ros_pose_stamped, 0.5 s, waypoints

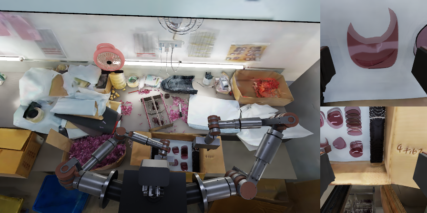R 251 -305 335, 0 0 -100, -4 -100 0, 72. L 203 -72 61, 0 -10 -99, -5 -99 10, 71. Camera -94 -12 1430, 52 0 -86, 4 -100 2
right_pose: {position: {x: 0.2507, y: -0.3051, z: 0.3352}, orientation: {x: -1.000, y: 0.020, z: 0.002, w: 0.001}}
right_gripper: {position: 0.0719}
left_pose: {position: {x: 0.2026, y: -0.0715, z: 0.0608}, orientation: {x: 0.998, y: -0.026, z: 0.000, w: 0.052}}
left_gripper: {position: 0.0712}

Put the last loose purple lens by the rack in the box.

right_pose: {position: {x: 0.2508, y: -0.3051, z: 0.3351}, orientation: {x: -1.000, y: 0.020, z: 0.002, w: 0.001}}
right_gripper: {position: 0.0720}
left_pose: {position: {x: 0.2844, y: -0.0704, z: 0.2258}, orientation: {x: 1.000, y: -0.010, z: 0.023, w: 0.016}}
left_gripper: {position: 0.0716}
